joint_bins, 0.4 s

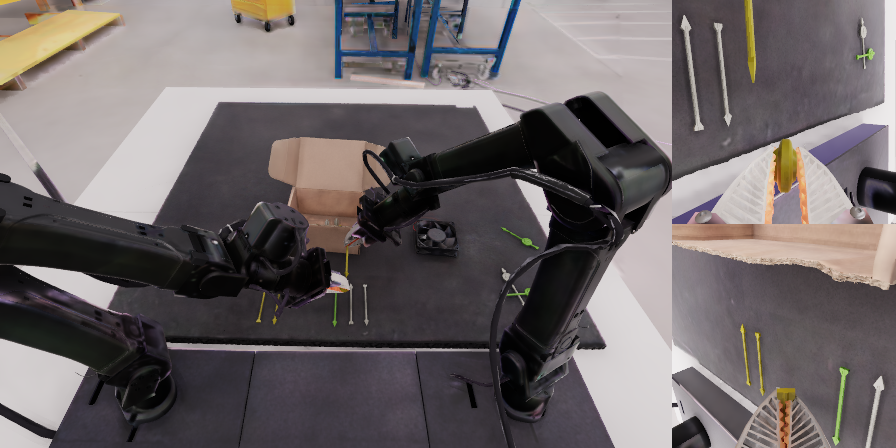R joints 32 99 53 -21 -37 38, 276 -28 103, 2 69 -73, -4 -73 -69, 2. L joints -59 68 24 6 6 -65, 151 -8 126, 29 -73 -62, -10 -67 74, 9. Camera -220 2 629, 72 0 -69, 0 -100 0

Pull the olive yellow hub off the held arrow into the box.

128 128 128 128 128 128 0 165 148 169 79 137 170 0
